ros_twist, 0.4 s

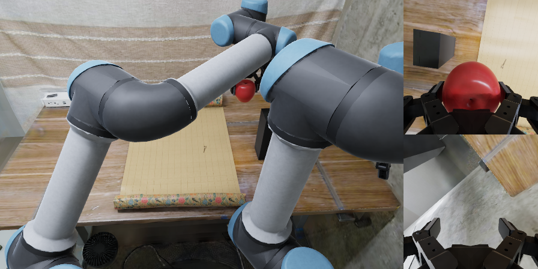R 226 -517 298, -21 -23 -95, 73 -68 1, 85. L 608 -223 291, 0 0 -100, -14 99 0, 73. Camera -203 -12 817, 74 -5 -67, -7 -100 0

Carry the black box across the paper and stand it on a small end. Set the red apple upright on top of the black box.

right_twist: {linear: {x: 0.000, y: 0.000, z: 0.000}, angular: {x: 0.00, y: 0.00, z: 0.00}}
right_gripper: {position: 0.085}
left_twist: {linear: {x: -0.043, y: -0.101, z: -0.027}, angular: {x: 0.01, y: 0.00, z: -0.14}}
left_gripper: {position: 0.051}
